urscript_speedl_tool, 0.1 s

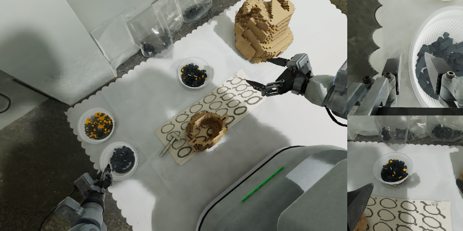R 261 542 273, -58 57 58, 71 0 71, 101. L -263 751 -36, -12 80 58, 77 -30 57, 30. Camera 790, 0 97 23, 100 0 0

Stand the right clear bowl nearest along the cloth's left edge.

speedl(in_tool([0.000, 0.000, 0.000, 0.00, 0.00, 0.00]), a=5) # right
rq_move(0) # right
speedl(in_tool([0.039, 0.004, -0.069, 0.00, 0.00, 0.00]), a=5) # left
rq_move(179) # left
